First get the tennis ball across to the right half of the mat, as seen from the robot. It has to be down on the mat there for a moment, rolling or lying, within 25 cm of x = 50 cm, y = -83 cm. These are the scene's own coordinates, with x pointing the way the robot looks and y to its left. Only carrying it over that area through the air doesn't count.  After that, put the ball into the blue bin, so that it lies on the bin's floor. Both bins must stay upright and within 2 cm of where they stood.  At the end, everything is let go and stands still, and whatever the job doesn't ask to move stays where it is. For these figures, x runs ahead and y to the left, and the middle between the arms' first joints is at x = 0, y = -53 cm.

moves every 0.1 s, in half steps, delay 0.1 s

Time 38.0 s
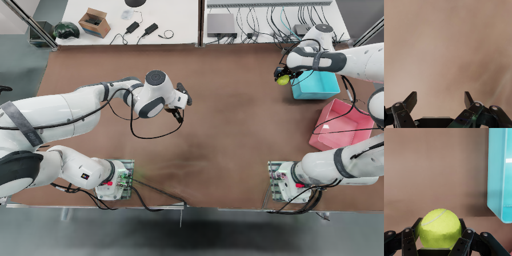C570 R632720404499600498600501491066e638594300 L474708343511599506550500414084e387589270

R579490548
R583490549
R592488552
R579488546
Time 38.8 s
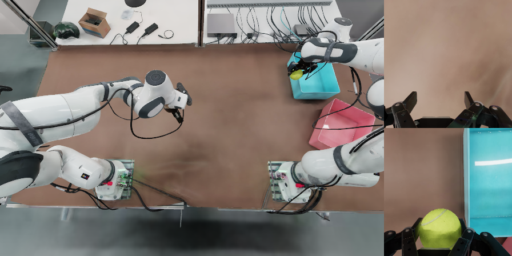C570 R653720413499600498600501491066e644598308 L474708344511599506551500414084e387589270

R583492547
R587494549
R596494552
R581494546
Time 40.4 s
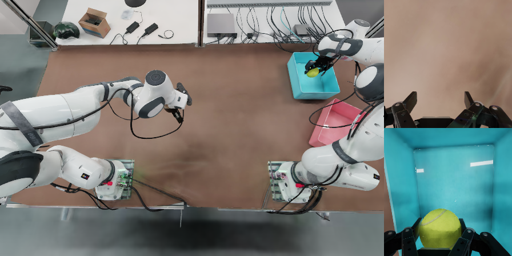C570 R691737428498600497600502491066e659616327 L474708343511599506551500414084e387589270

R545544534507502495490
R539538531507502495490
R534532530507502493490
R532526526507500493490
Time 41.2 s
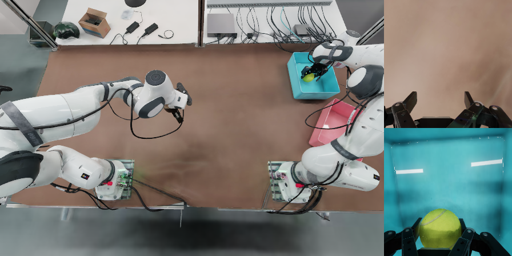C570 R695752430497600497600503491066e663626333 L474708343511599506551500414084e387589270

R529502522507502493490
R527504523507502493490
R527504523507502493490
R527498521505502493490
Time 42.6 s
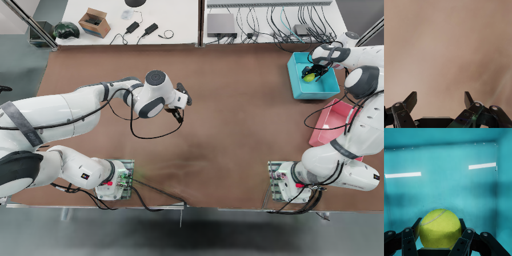C570 R698755433499600500600501491066e663629335 L474708343511599506551500414084e387589270

hold
hold
hold
hold
R500498498500500500519
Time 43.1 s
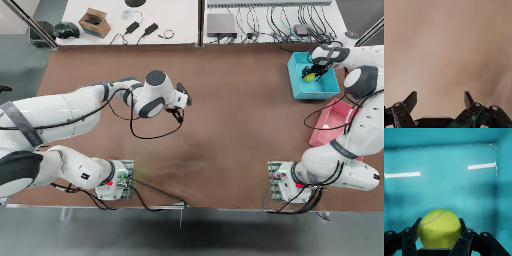C570 R698755433500600500600500491066e663629335 L474708343511599506551500414084e387589270

R500498498500500500519
R500498498500500500519
R500498498500500500514
hold
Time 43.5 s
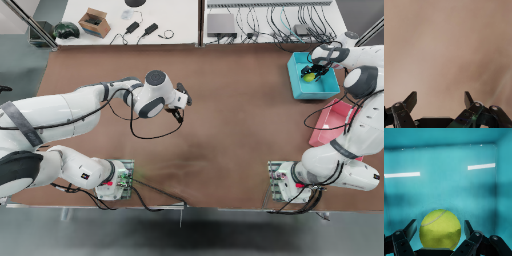C570 R699755433500600500600500491084e663629335 L474708343511599506551500414084e387589270

R497498496
R497498496
R497498496
R497498496
R497498496
R497498496
R497498496
R497482496
R499464496
R499430496
R499398494
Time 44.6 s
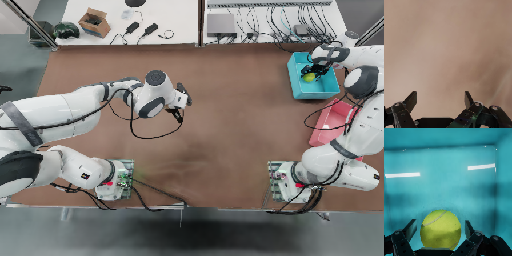C570 R699754434500600500600500491085e663628334 L474708343511599506551500414084e387589270

R497366490
R494348487
R494348487
R494354487
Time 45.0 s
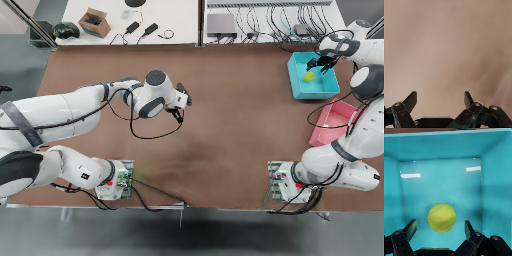C570 R699736435501600501600499491085e661621330 L474708343511599506551500414084e387589270

R494376487
R495396491
R495436493
R493468495
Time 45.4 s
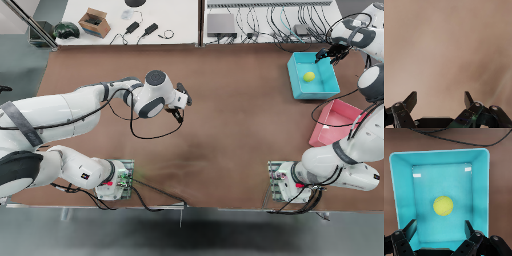C570 R699718434501600501600499491085e659614325 L474708343511599506551500414084e387589270

R493490495
R494496497
R494496497
R494496497
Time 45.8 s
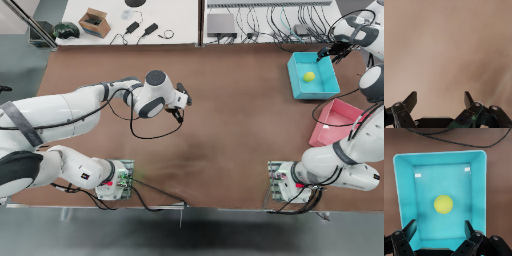C570 R699715433501600501600499491085e659613324 L474708343511599506551500414084e387589270

R496496499
R498496500
R498496502
R498498502
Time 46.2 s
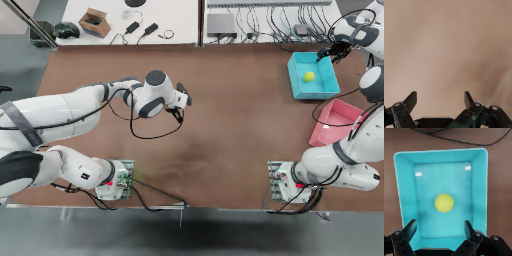C570 R698715433501600499600499491085e659613324 L474708343511599506551500414084e387589270

hold
hold
hold
hold
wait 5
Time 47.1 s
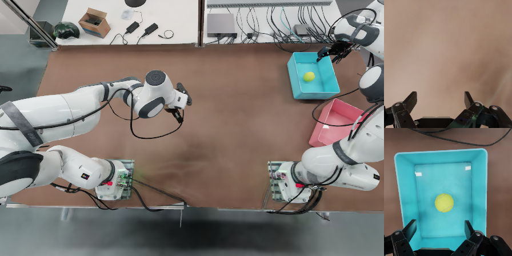C570 R698715433500600499600500491085e659613324 L474708343511599506551500414084e387589270

hold
hold
hold
hold
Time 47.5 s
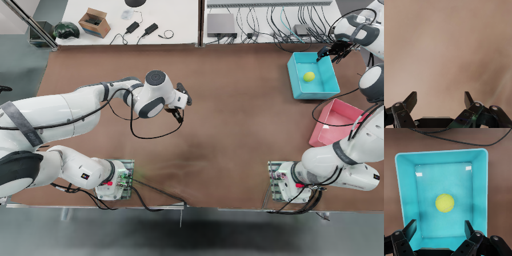C570 R698715433500600500600500491085e659613324 L474708343511599506551500414084e387589270

done
